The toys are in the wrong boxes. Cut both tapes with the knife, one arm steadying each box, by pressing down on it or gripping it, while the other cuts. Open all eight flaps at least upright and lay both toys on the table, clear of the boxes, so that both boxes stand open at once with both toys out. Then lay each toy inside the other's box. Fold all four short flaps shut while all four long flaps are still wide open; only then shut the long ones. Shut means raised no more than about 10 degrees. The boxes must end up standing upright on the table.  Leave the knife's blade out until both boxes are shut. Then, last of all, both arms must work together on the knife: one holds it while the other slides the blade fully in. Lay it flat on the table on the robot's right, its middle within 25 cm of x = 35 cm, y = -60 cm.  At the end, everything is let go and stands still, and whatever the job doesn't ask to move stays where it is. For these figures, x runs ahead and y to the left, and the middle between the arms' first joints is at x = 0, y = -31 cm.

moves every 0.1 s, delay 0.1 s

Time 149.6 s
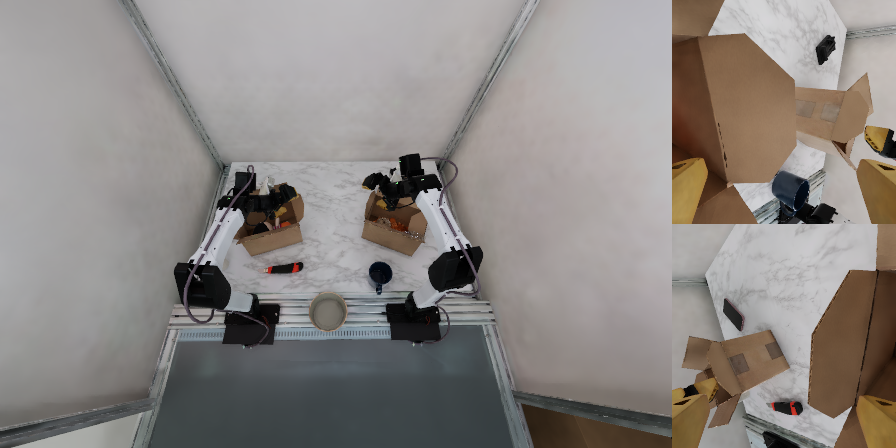C560 R535685390439571535566570473087 L464690384569559542559420515087

L502480493507506495500
L502481493507505495500
L502481494507505495500
L502483495507504496500
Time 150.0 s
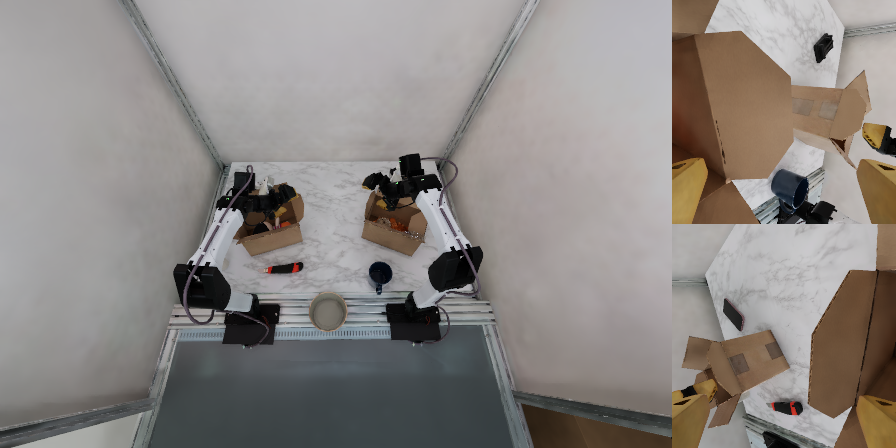C560 R535685390439571535566570473087 L464689383570557542558420513087

L503489497505504497500
L502495499503503498500
L501499501
L500500502
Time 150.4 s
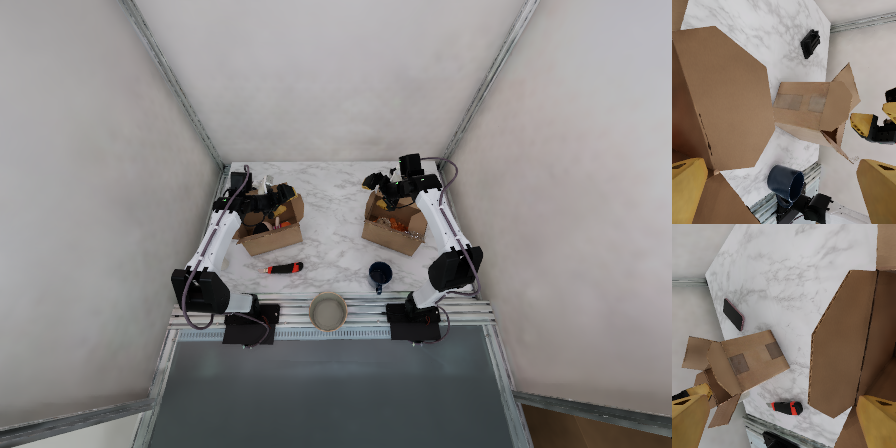C560 R535685390439571535566570473087 L464685382573553542556417507087

L500501502
L500501503
L500501502
L500502502
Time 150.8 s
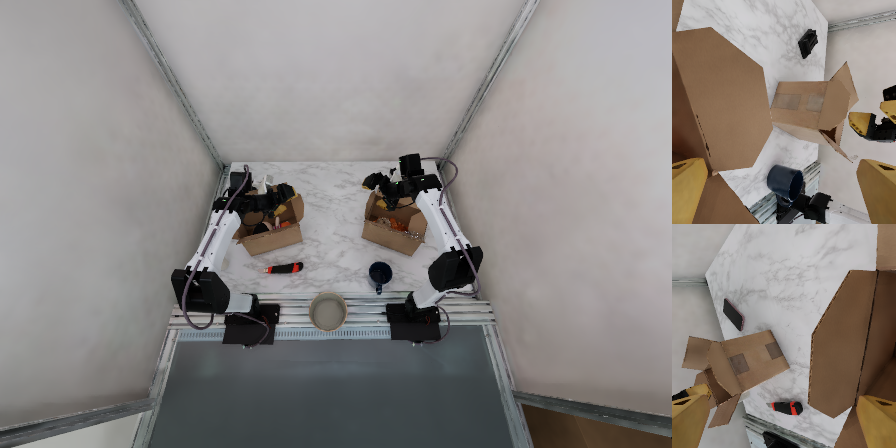C560 R535685390439571535566570473087 L464685382574553542556417506087

L500502501
L500503501
L500503501
L500503500
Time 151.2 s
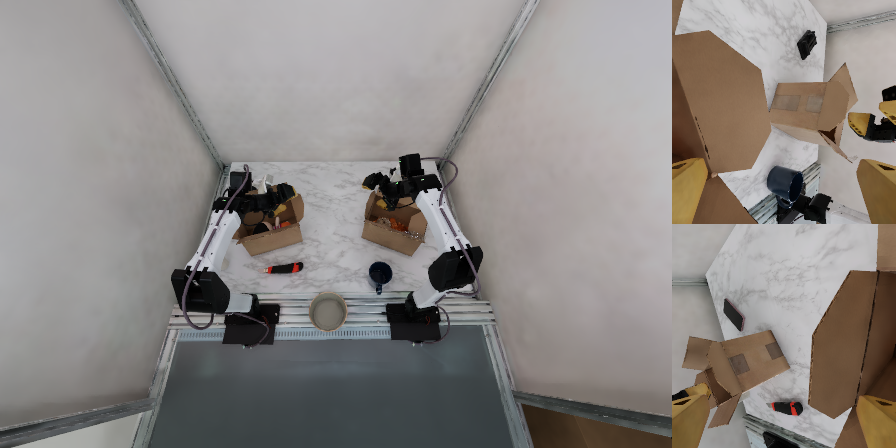C560 R535685390439571536566570473087 L464685382574552542556417505087

R509505497499500492500 L496504501503503505500
R518509494499501484500 L492505501508507509500
R528512492498503476500 L488506501512511513500
R535513490497504471500 L486507501513513515500
R539513490497504469500 L486508501514514516486
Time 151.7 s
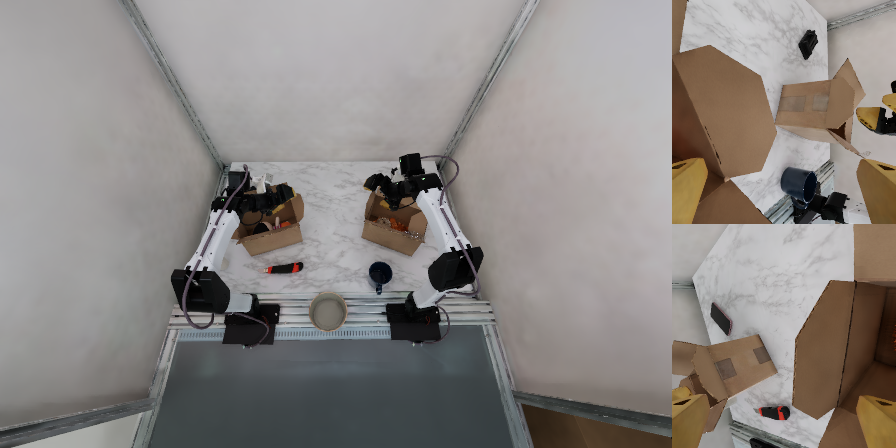C560 R539686390447576537573563474087 L462684383573553543561421493087

R539514489496504467500 L487509499513515516486
R538514488496503466500 L486510499513515516480
R538512488496502465500 L484509500513515517487
R539511488495502465500 L483510500512515517482
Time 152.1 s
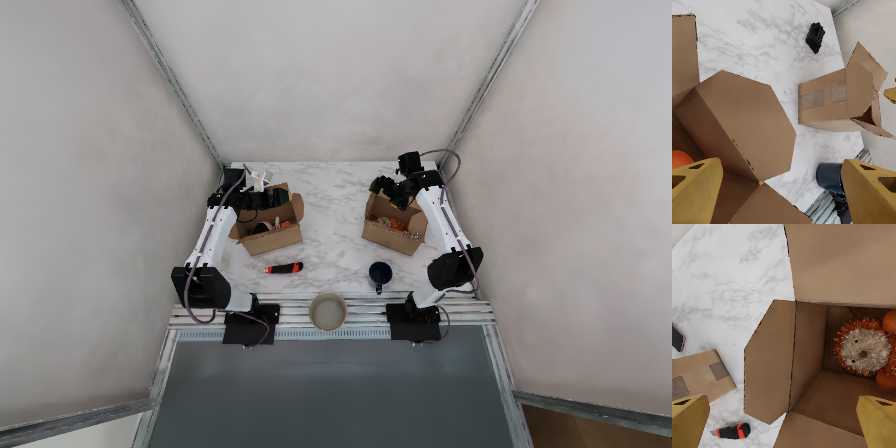C560 R548689389469587538586543472087 L458685384571556543569433472066

R539511487495502465500 L482510500512515518488
R538511487494502465500 L481511499512515518483
R538511486494501464500 L480512498511515519488
R538510487494501464500 L480512498511515519494
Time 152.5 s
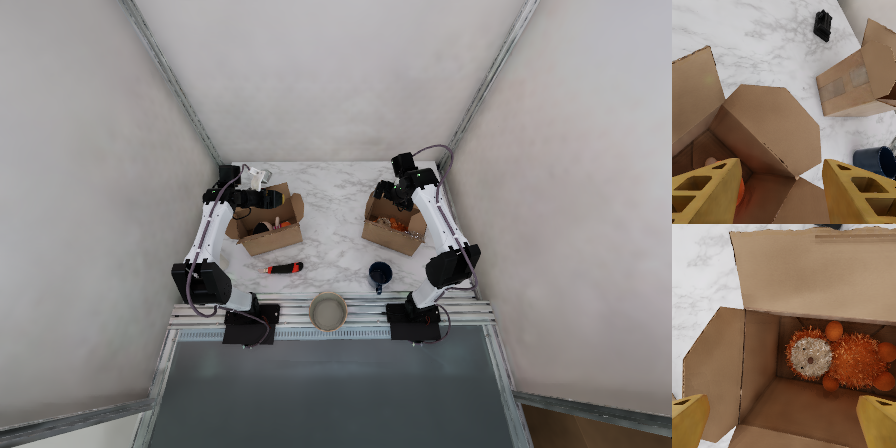C560 R555692388494593536594517471087 L453685385568559543573451452043

R539508487494502464500 L480512498510515519500
R539507487494502463500 L480512498510515519500
R540509486494502463500 L479512498510515518500
R540510485493501462500 L479512497506512516500
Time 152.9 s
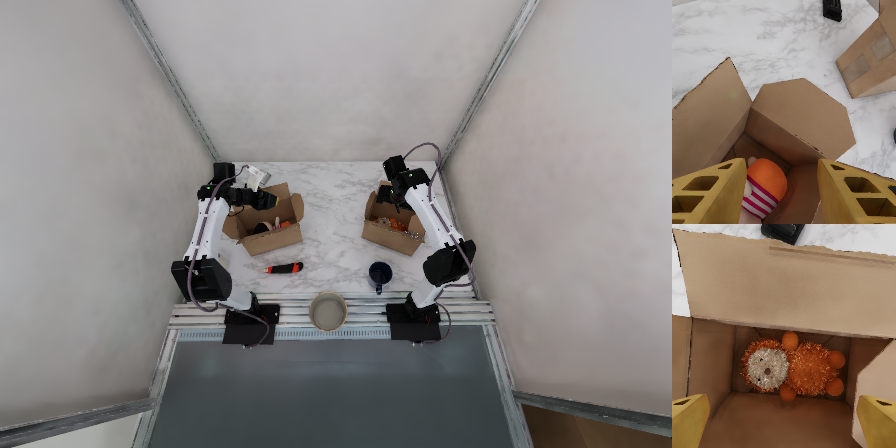C560 R562694387519592536595491471087 L448686387564563543571472436040

R541511484492502462500 L478511497503509514500
R539509485492501461500 L485510496499505510500
R538507484492501461500 L491510495496503506500
R536506482491500461500 L496510494495501504500
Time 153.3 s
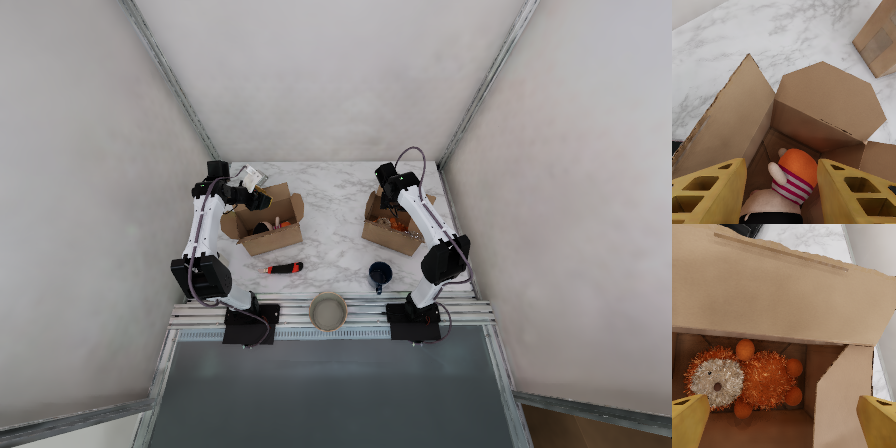C560 R569698386543584532589465471087 L442686388560567545568487428040

R535506481491500462500 L497510494494500502500
R532508485493500468500 L497509494494500502500
R528510489495500475500 L498509494494500501500
R529510497498500481500 L498508495494500501500
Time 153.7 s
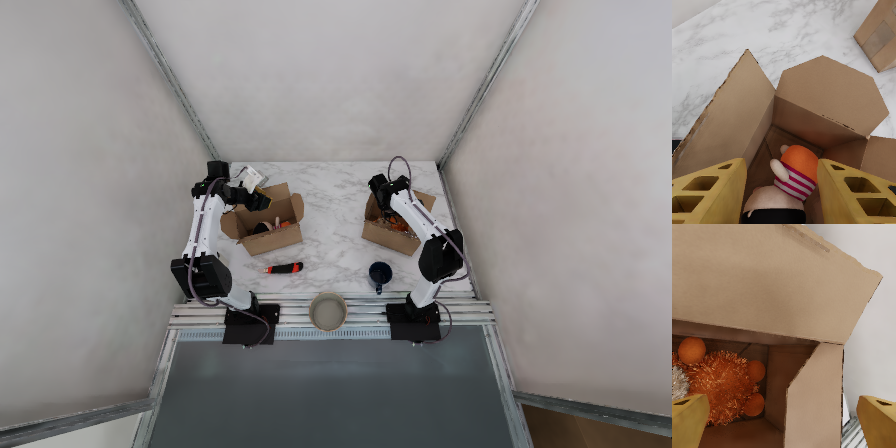C560 R576704382563573528578442476087 L442687387559568543567488427040

R530510505500499486500 L498505497496499501500
R533510504499500488500 L499502498
R538509501498501489500
R534498498499501489500
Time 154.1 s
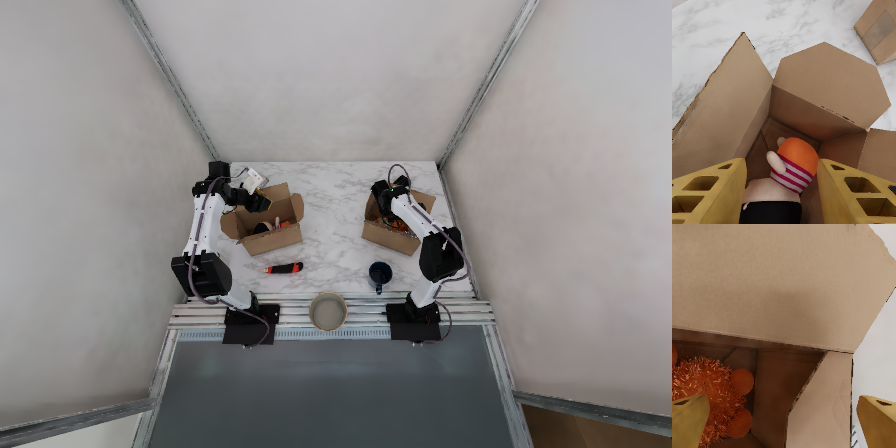C560 R582711383567569526574437478087 L442689386558571541568486428040

R528488495499500490500
R522477494501500491500
R521472492502500492500
R520465490502501492500
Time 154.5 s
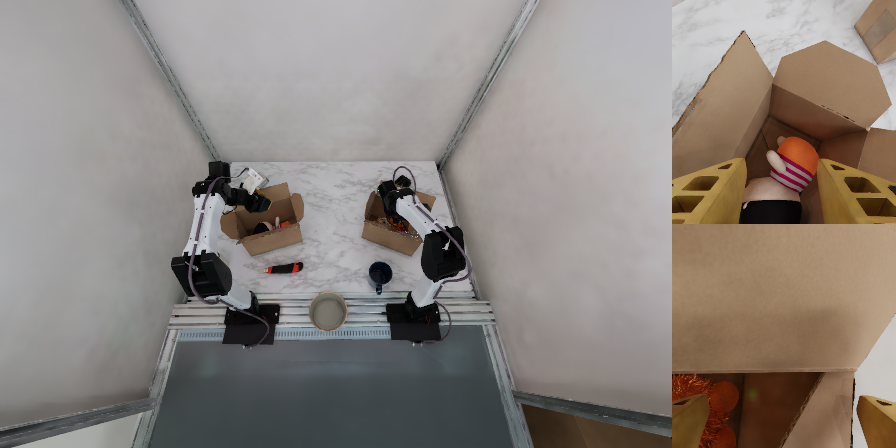C560 R587713384568569525573435480087 L442689386558571540568486428040

R519460490502501493500
R519456489501502493500
R520451487501502493500
R524451482500502494500
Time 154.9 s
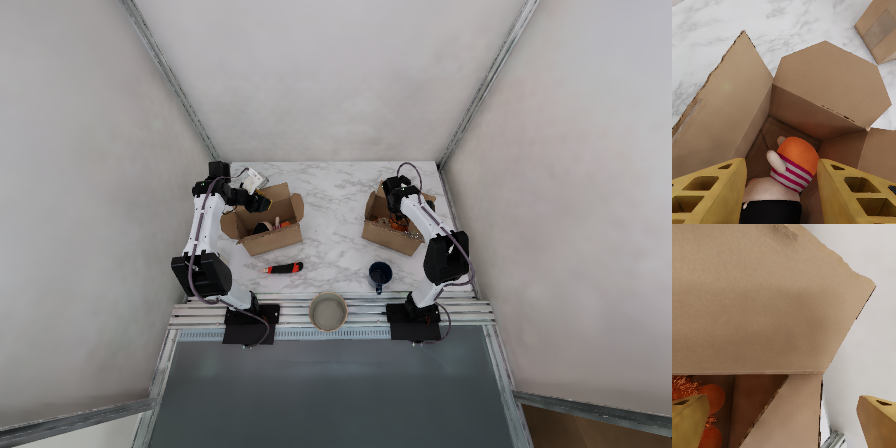C560 R589706385568568527574436478087 L442689386558571540568485428040

R527453478499502494500
R531460476498502494500
R533466476497501495500
R535477478498501496500
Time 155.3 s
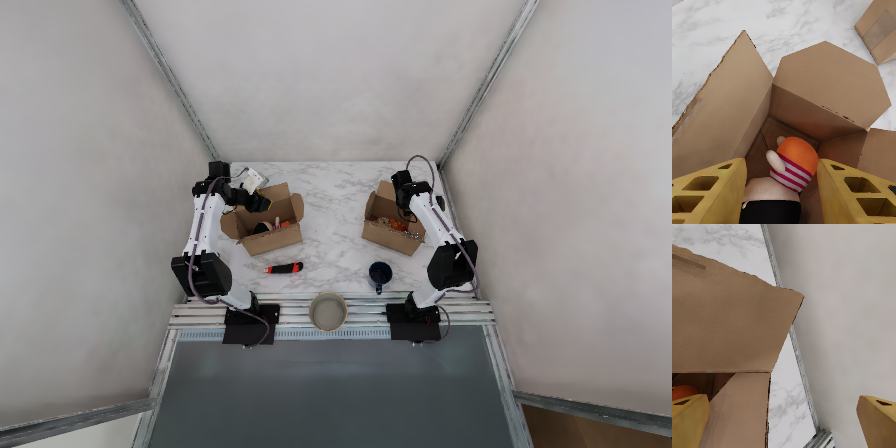C560 R594697383568568528573436475087 L442689386558571540568485428040

R535484480500501497500
R532496479499501498500
R528504480499501498500
R515500483497501498500
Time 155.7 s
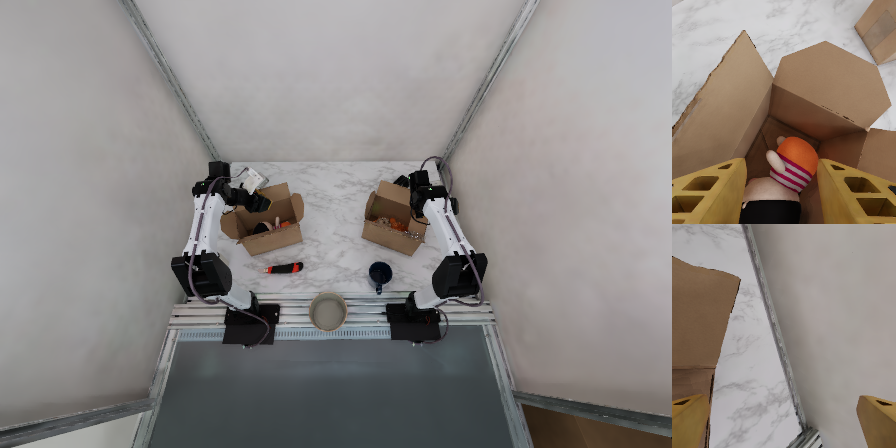C560 R604695378568569526573437475087 L442689386558571540568485428040

R503492486497501497500
R493483484497502497500
R491479480496504497500
R492480481497504497500
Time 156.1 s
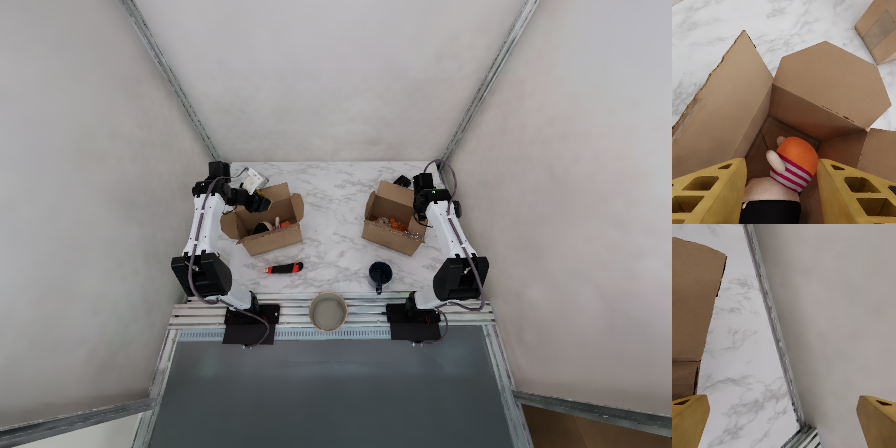C560 R605695376567570525574437476087 L442689386558571540568485428040

R495483484497504496500
R498486487497504495500
R497485490499503495500
R498485492500502495500
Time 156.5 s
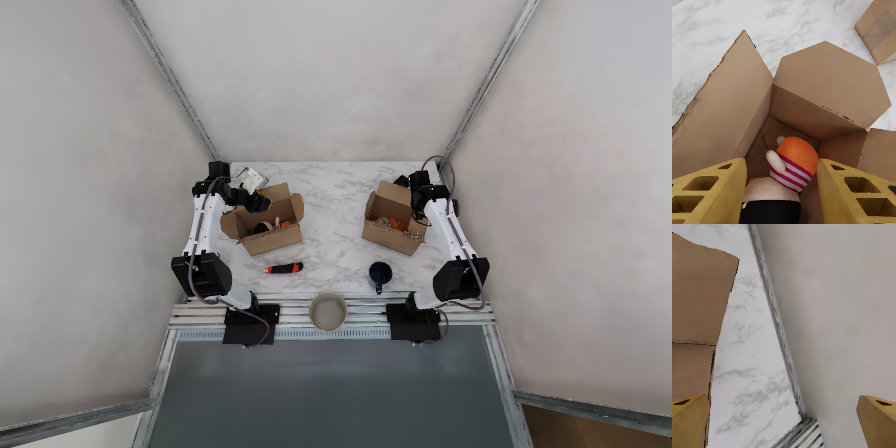C560 R601692375566571525575439476087 L442689386558571540568485428040

R499486492499502494500
R500485493500502494500
R500484494500503494500
R501486493500503494500
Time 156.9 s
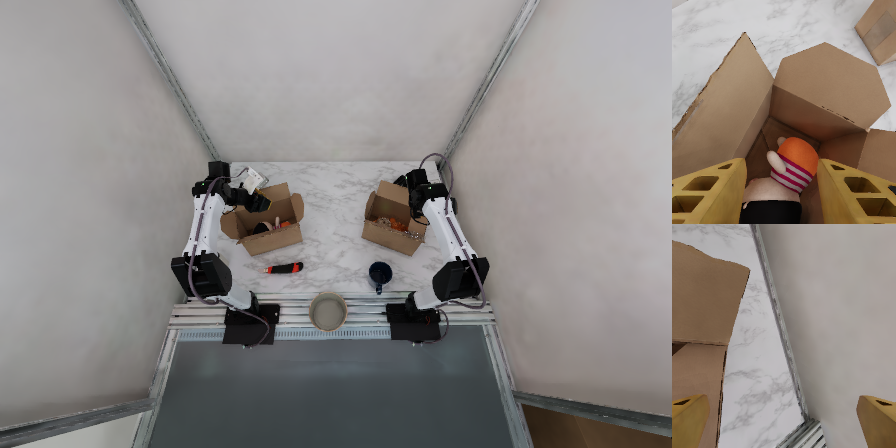C560 R598690376565571528576440476087 L442689386558571541568486428040

R503488492499503494500
R505490491498503493500
R507490490498503493500
R507490491498503493500
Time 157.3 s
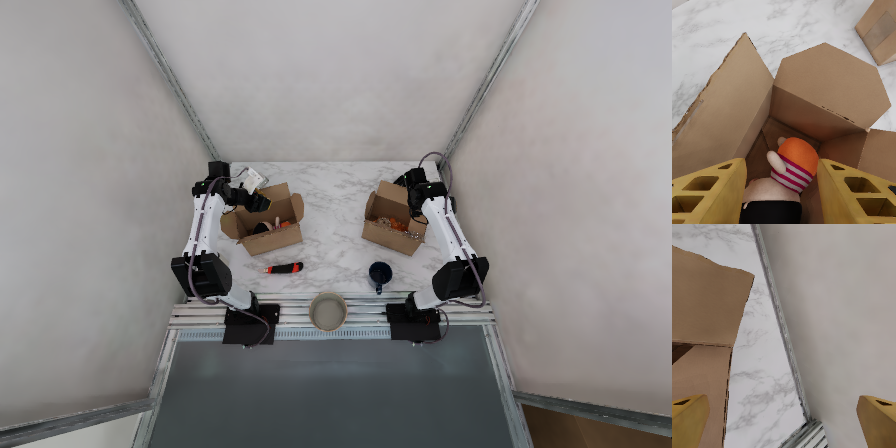C560 R597689376565571528576440475087 L442689386558570541568486428040

R507490491498503493500
R507490491498503493500
R506491492498503494500
R505494493499502495500
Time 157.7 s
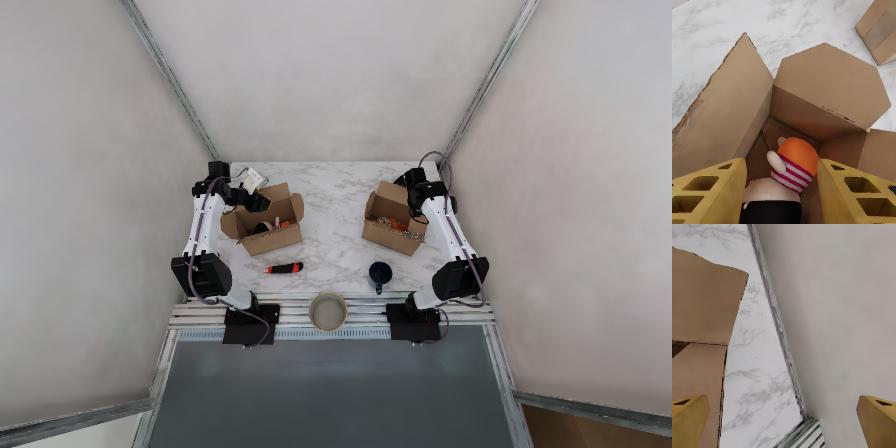C560 R598687375566570527575439475087 L442689386558570541568486428040

R504497496499502496500
R502499497
R501500499
hold
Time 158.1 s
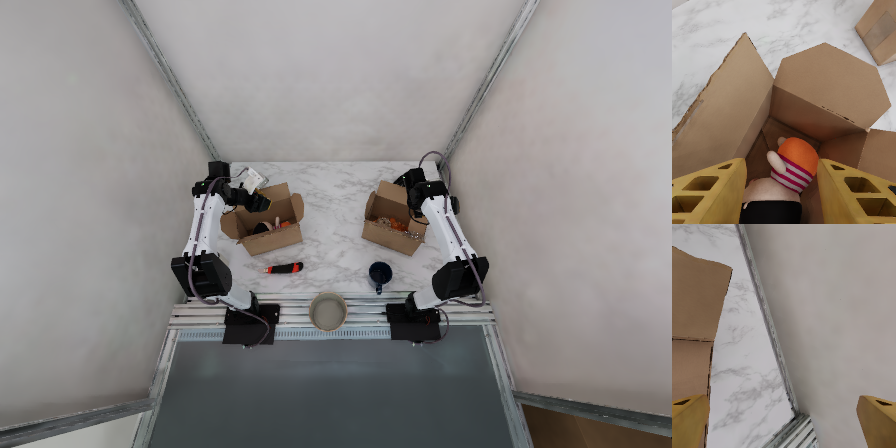C560 R599686374570567525572435474087 L442689386558570541568486428040

hold
hold
R486507502501501501500 L500503498499500500500
R472513503502503502500 L500505497498499500500
R462518504502505502500 L500507495497498500500
